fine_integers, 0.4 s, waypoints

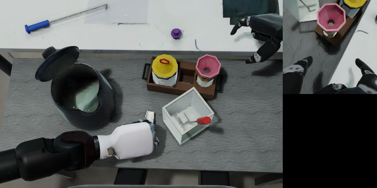R 520 -167 76, -18 40 -90, 89 46 2, 72, tips -1 87 171, -5 175 179, -10 98 117, -31 99 119, -48 100 120. L 326 69 -47, 56 -9 -83, -14 -99 1, 34, tips -8 109 159, -6 167 167, 8 110 110, 33 113 109, 41 115 111. Camera 148 -3 849, 31 9 -95, 5 -100 -8
52044,-16659,7644,-14219,-23406,-3623,7229,-86,8745,17053,-514,17511,17925,-966,9789,11706,-3065,9914,11905,-4784,10045,12044,32632,6867,-4704,29416,-2035,9078,3401,-755,10870,15853,-645,16749,16732,785,10970,10991,3264,11271,10934,4130,11465,11105

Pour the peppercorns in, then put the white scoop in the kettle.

51767,-16901,7435,-14194,-23417,-3554,7817,-85,8797,17042,-512,17480,17934,-966,9789,11706,-3065,9914,11905,-4783,10045,12042,33137,6612,-6585,29351,-2083,9187,3129,-746,10956,15832,-644,16776,16733,784,10973,10976,3264,11271,10934,4130,11465,11105
